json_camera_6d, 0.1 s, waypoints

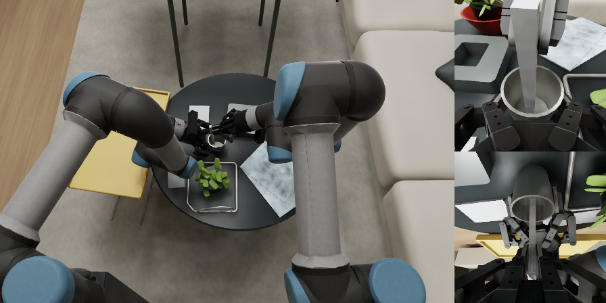R -36 -77 1350, -76 18 63, -18 87 -46, 9. L -41 -31 1436, 81 28 52, 0 88 -47, 61. Camera 1284, 2 -47 -88
{"right": {"position": [-0.036, -0.077, 1.350], "rotation": [0.626, 0.463, 0.628, -0.178, 0.868, -0.463], "gripper": 0.009}, "left": {"position": [-0.041, -0.031, 1.436], "rotation": [0.587, -0.378, -0.716, -0.001, 0.884, -0.467], "gripper": 0.061}}

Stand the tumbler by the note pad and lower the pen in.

{"right": {"position": [-0.037, -0.065, 1.372], "rotation": [0.623, 0.466, 0.628, -0.177, 0.866, -0.468], "gripper": 0.000}, "left": {"position": [-0.041, -0.031, 1.436], "rotation": [0.584, -0.380, -0.717, -0.001, 0.883, -0.469], "gripper": 0.021}}
